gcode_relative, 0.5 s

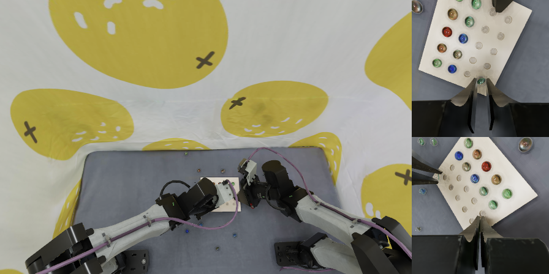R 190 -101 26, 21 74 -64, 68 -58 -46, 1. L 172 5 36, 21 -55 -80, -93 -36 0, 13. Camera 66 26 851, 41 -3 -91, -5 -100 1

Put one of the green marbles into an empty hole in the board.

T1 G91 G1 X0.0 Y0.0 Z0.0 A0.1 B-0.1 C0.1 S1.9
T2 G91 G1 X-0.3 Y-0.4 Z-1.9 A0.0 B-0.1 C0.0 S0.0
